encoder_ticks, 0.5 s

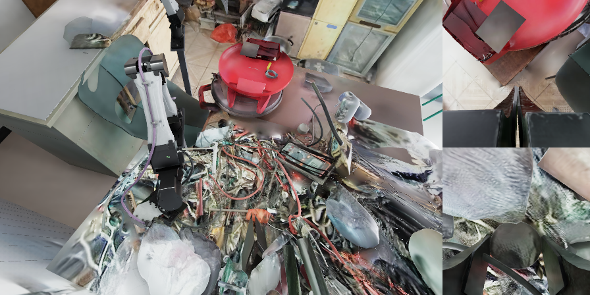R joints -82 96 60 -21 25 33, -2 -698 85, -36 -55 -75, -84 54 0, 62. L joints -18 67 66 -44 34 40, 265 141 246, 38 -71 -59, -92 -36 -16, 0. Camera 171 -829 810, 3 45 -89, 100 -7 0
1114,3135,2734,1804,2337,2423,62,1839,2808,2799,1546,2433,2506,0

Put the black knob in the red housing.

1113,3134,2733,1795,2335,2421,21,1839,2808,2799,1546,2433,2506,0
